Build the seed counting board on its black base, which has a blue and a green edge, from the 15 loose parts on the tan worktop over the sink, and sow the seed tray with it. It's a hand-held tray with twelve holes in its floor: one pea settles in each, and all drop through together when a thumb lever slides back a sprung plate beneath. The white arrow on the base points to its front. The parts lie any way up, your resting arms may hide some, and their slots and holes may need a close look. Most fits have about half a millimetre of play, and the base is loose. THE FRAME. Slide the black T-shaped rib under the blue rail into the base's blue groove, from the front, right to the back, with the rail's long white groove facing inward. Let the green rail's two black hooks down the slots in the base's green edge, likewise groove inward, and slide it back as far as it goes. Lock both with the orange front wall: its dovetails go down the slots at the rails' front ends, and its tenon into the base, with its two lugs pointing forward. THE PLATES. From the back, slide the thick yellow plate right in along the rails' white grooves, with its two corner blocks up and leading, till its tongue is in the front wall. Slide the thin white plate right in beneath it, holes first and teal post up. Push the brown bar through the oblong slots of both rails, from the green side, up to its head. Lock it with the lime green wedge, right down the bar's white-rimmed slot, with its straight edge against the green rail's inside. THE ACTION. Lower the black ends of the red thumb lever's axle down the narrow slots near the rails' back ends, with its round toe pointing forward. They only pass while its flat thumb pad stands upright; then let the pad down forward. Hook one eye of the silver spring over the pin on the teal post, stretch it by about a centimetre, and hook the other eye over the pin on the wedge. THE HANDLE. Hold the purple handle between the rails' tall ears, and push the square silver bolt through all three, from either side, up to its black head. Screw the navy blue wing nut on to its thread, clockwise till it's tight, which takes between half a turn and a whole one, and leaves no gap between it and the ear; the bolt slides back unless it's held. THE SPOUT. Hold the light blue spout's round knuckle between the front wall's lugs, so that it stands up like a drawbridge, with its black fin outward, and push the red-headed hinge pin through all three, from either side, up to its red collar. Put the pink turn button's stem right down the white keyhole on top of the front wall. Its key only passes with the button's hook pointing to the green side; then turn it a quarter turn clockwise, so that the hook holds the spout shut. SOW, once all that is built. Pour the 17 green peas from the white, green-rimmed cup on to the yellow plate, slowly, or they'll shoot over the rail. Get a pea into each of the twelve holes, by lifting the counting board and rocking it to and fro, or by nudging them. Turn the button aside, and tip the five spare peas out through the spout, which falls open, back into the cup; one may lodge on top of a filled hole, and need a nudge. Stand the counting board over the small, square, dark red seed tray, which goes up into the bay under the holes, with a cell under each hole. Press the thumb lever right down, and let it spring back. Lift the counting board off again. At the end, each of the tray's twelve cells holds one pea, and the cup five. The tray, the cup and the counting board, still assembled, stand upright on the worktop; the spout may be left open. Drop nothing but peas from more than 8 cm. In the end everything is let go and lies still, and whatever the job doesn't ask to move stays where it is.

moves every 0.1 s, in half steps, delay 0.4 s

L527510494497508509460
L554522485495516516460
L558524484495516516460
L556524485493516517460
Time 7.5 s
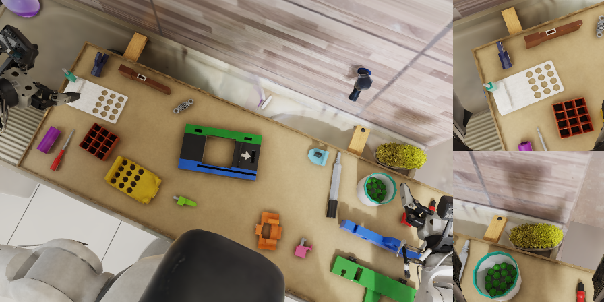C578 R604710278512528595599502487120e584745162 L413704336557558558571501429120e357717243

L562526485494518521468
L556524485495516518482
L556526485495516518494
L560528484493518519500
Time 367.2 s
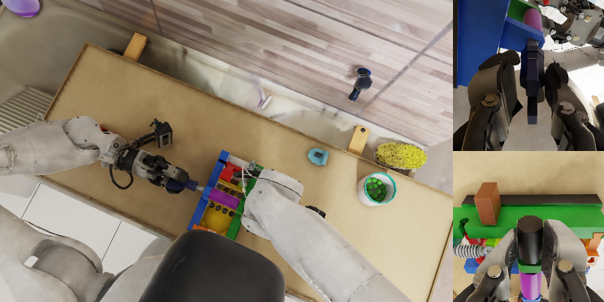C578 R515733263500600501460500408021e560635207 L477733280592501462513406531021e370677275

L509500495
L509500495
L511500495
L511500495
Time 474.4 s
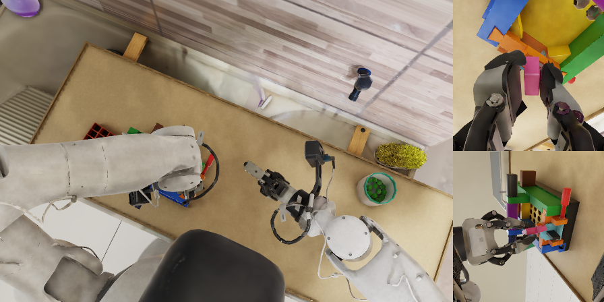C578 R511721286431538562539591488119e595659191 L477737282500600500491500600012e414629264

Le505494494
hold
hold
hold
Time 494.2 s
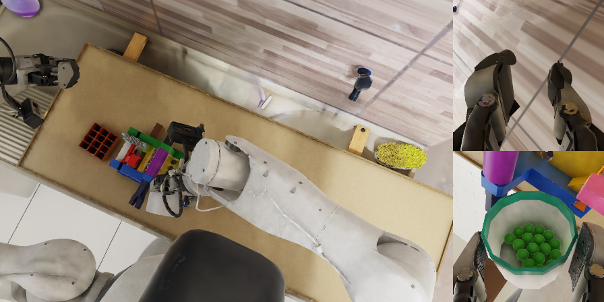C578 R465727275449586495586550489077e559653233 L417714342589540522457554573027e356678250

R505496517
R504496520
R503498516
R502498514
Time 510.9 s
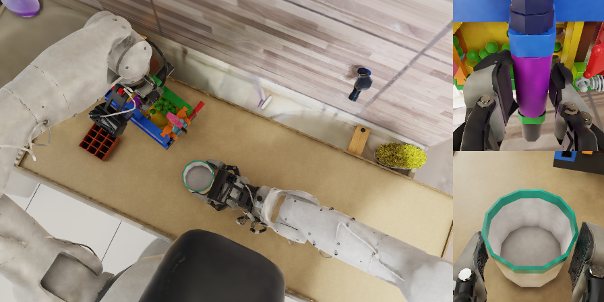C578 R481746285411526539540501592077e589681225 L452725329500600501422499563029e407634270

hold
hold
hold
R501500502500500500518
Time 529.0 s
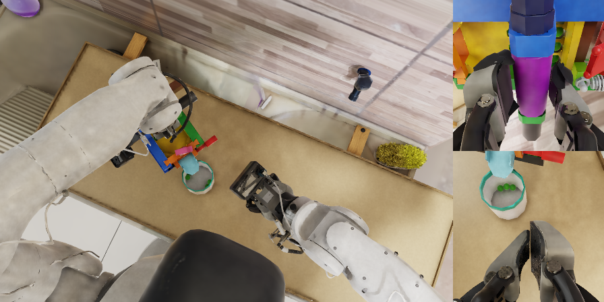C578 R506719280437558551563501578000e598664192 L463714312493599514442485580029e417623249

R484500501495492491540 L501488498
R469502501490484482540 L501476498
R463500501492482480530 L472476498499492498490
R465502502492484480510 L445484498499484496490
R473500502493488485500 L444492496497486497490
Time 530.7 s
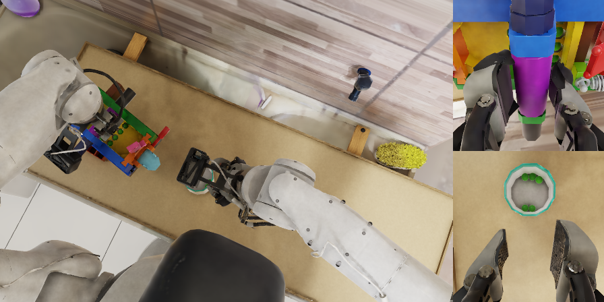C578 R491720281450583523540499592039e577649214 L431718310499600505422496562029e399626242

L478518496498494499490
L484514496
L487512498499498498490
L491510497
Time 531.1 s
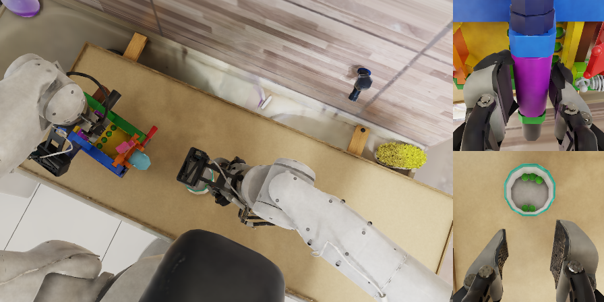C578 R491720281450583523540499592039e577649214 L425721310500600503418498557029e395627241

L493506498499498498490
L495506497
L493506498499498498490
L494506495
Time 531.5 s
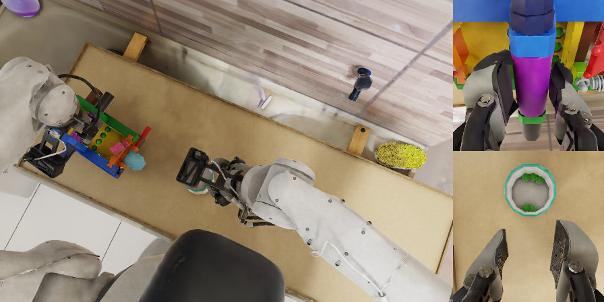C578 R491720281450583523540499592039e577649214 L421724310500600503416499555029e393628241

L495506497500498500490
L499504498
hold
hold
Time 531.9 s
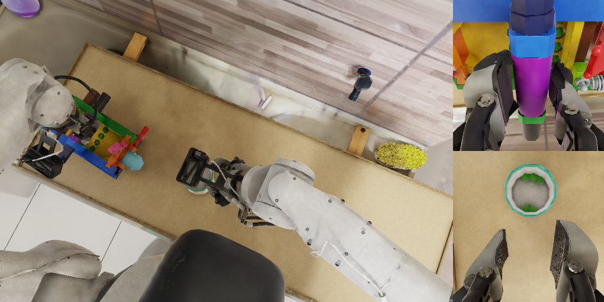C578 R491720281450583523540499592039e577649214 L419726310501600503415500553029e392628241

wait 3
L500512500
L500520500498500499490
L499522496
L499518498
L500516500
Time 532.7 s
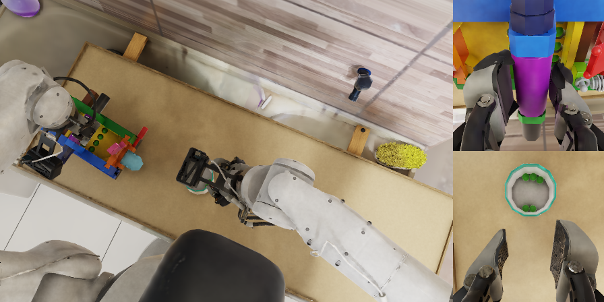C578 R491720281450583523540499592039e577649214 L419727309501600503415499553029e392628242

L499514498
L499510498
L499510498
L500512500
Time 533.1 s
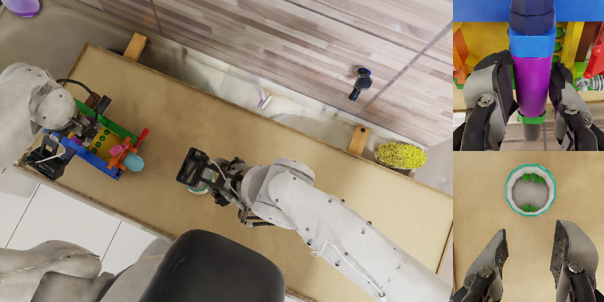C578 R491720281450583523540499592039e577649214 L419730309502600502415500553029e392629244

L499512498
L499506498
hold
hold
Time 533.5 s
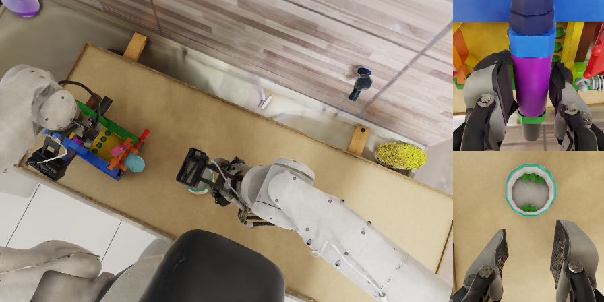C578 R491720281450583523540499592039e577649214 L419732309502600502415500553029e392629245

hold
L500508500
L498512501
L499514498
L499508498
L499508498
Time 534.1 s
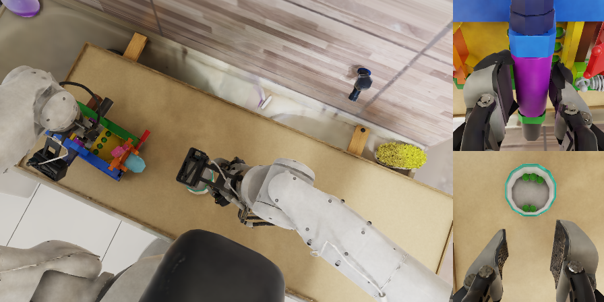C578 R491720281450583523540499592039e577649214 L419733309502600502415500553029e392629245

L500510500
L500510500
L500510500
L500506500
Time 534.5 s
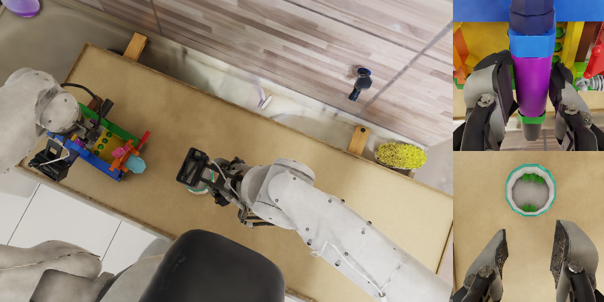C578 R491720281450583523540499592039e577649214 L419735309502600502415501553029e392630246

hold
hold
hold
L499500498500500500518
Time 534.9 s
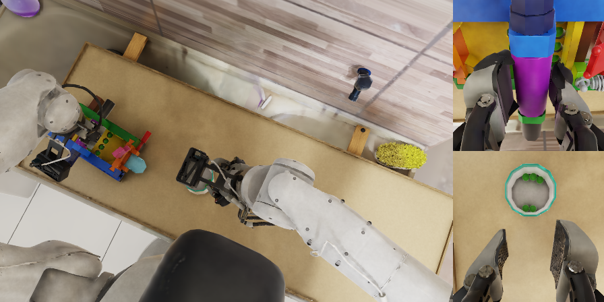C578 R491720281450583523540499592039e577649214 L419737309502600502415500553029e392630247

L499500498500500500518
L499500498500500500515
hold
hold
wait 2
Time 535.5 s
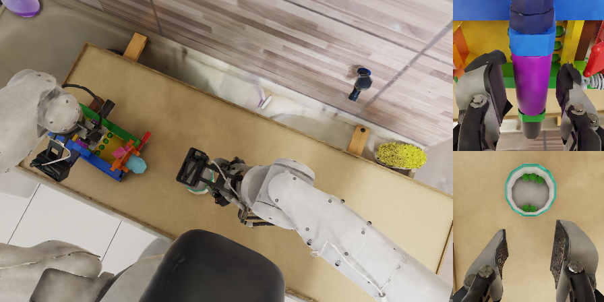C578 R491720281450583523540499592039e577649214 L419737310502600502415500553043e392630247

L500476500
L500448500
L502460506502500499534
L502486506502500499534
L502500499500500500523
L502500499500500500506
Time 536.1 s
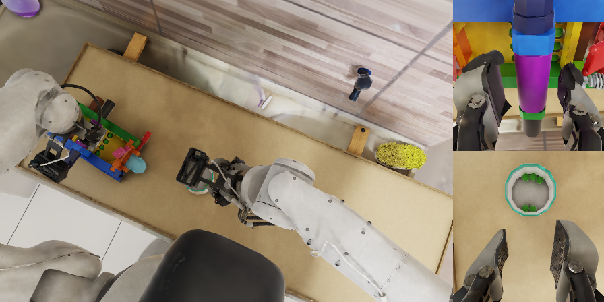C578 R491720281450583523540499592039e577649214 L418734309501600501415501553045e392630246

hold
hold
hold
L479502488498500501500
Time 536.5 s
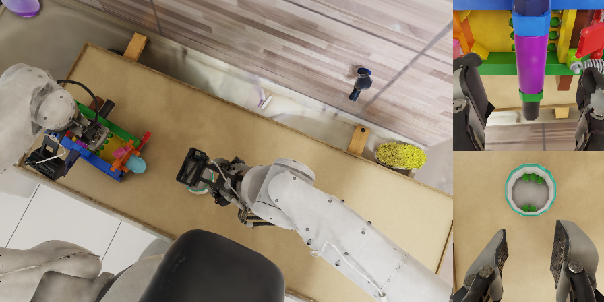C578 R491720281450583523540499592039e577649214 L418731309501600502415500553079e392629244

L456504478496500501500
L468504485
L492502494
L499514498
L500526500
L505530494
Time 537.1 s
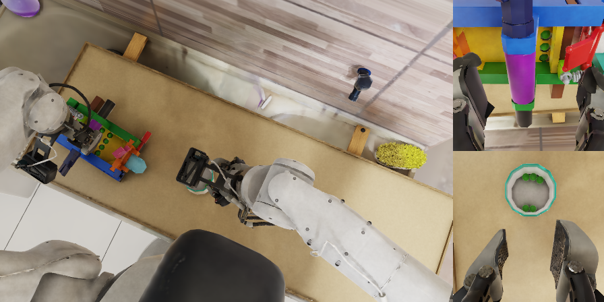C578 R491720281450583523540499592039e577649214 L414731307501600501415500553079e391629242

L508528491
L510526491
L510524491
L506518494
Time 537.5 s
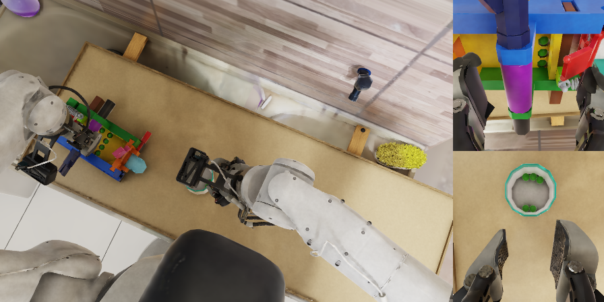C578 R491720281450583523540499592039e577649214 L413734307501600501415500553079e390630243

L503514495
L501514498
L501514498
L501512498
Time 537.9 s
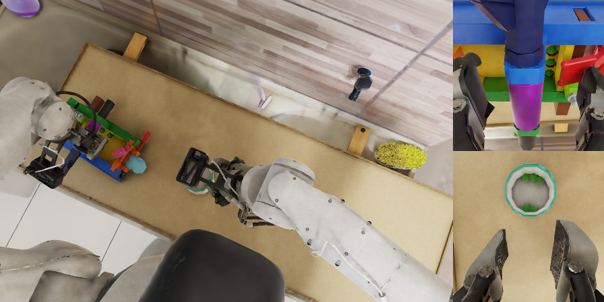C578 R491720281450583523540499592039e577649214 L415739306501600501415500552079e390630245

L501510498
L501512496
L503512495
L501508498
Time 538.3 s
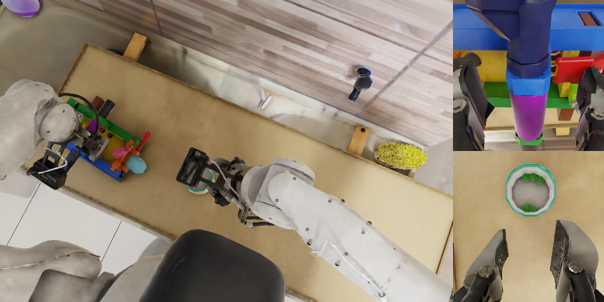C578 R491720281450583523540499592039e577649214 L416741306501600501415500553079e390631246

L499506498
L499506498
L499504498
L499504498
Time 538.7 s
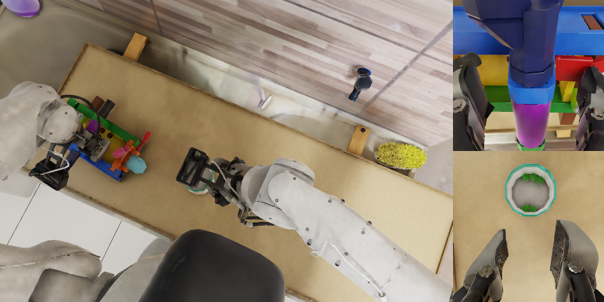C578 R491720281450583523540499592039e577649214 L416742305501600501415500552079e390631247

L499506498
L499506498
L499504498
L499504498
L499504498
L499504498
L499504498
L499506498
L496488499
L492470502
L486446509
L483432514
L489456512
L496486507
hold
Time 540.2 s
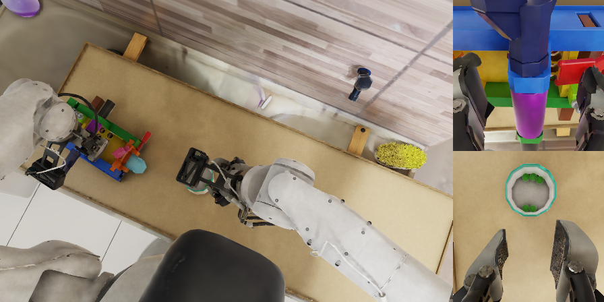C578 R491720281450583523540499592039e577649214 L415738305501600500415501553079e390630245

hold
L515500508500502500464
L529500514500502500464
L532502515500500500476
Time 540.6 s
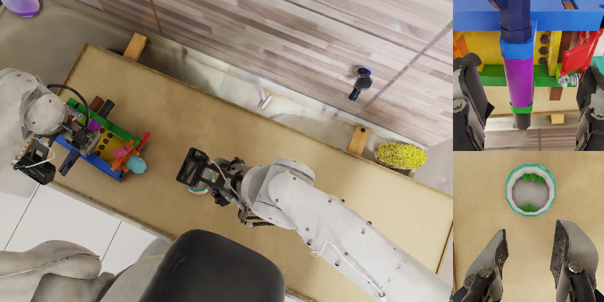C578 R491720281450583523540499592039e577649214 L413731307501600501415500553079e390629241

L517502509500500500493
L506502505
hold
L501510502
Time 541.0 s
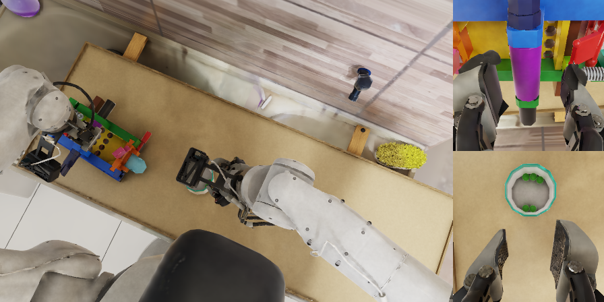C578 R491720281450583523540499592039e577649214 L417731308501600501415501553048e391629243

L501518502
L501520498
L499516498
L500514500
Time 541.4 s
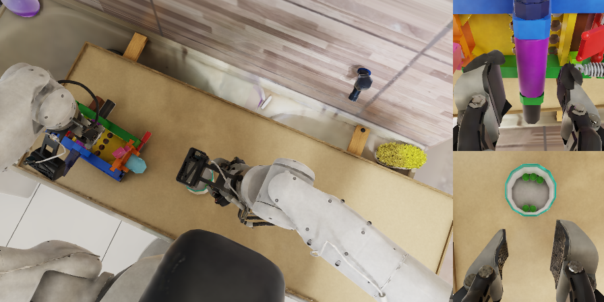C578 R491720281450583523540499592039e577649214 L418732309501600501415501553044e392629245

L500510500
L499510498
L500510500
L500512500
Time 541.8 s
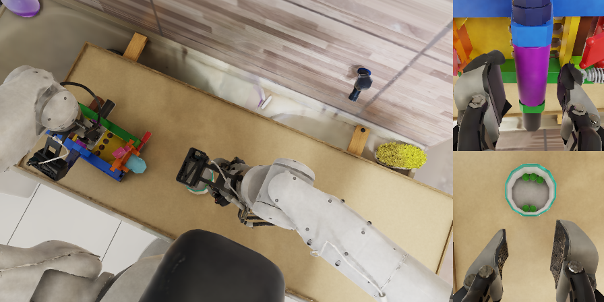C578 R491720281450583523540499592039e577649214 L419735309501600501415501553044e392630246

L500510500
L499506498
hold
L500502500500500500460
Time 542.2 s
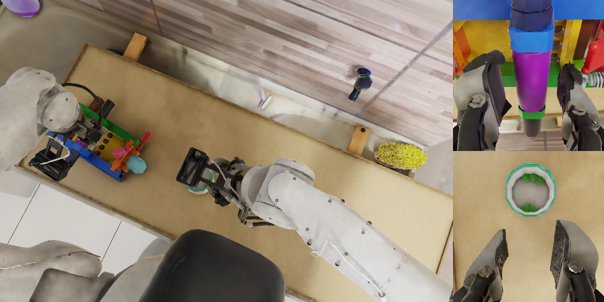C578 R491720281450583523540499592039e577649214 L419736309501600501415501553044e392630247

L500502500500500500460
L500502500500500500469
L500502500500500500472
L500502500500500500472
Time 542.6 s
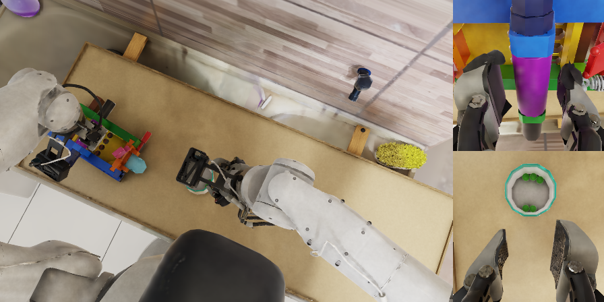C578 R491720281450583523540499592039e577649214 L418737309501600500415501553037e392630248

L500502500500500500472
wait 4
L499494504
L499486509
L499468509
L500452508
L503444510
L503444510
